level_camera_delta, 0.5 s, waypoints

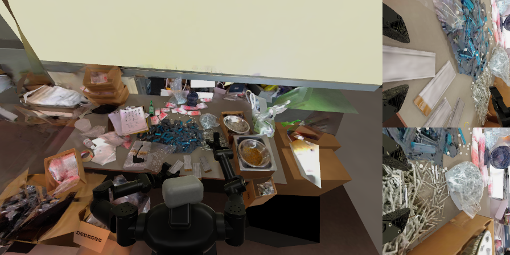R 222 1210 852, 0 59 81, 100 0 0, 69. L -110 1242 580, 45 57 69, 84 0 -55, 76. Camera 1261, 2 77 64, 100 -2 0

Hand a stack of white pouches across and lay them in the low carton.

R500500500500500500501 L500518499499501500500
